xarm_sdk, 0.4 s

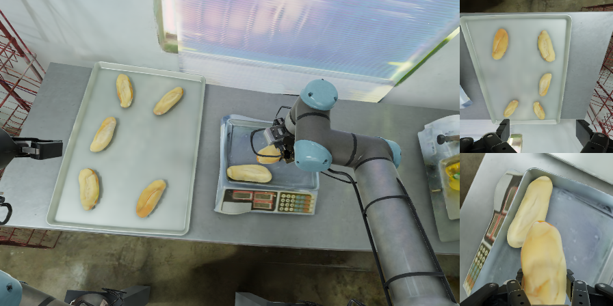R 526 -210 199, 0 0 -100, 91 42 0, 54. L 376 362 432, 49 0 -87, 1 100 1, 88. Camera 165 26 972, 40 -9 -91, 6 -99 13
right.set_servo_cartesian([526.3, -210.3, 199.4, -179.8, 0.1, 114.6])
right.set_gripper_position(526)
left.set_servo_cartesian([375.8, 362.0, 432.1, 179.5, 29.3, 179.1])
left.set_gripper_position(850)

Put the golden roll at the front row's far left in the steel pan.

right.set_servo_cartesian([470.4, -290.3, 191.0, -179.8, 0.1, 90.6])
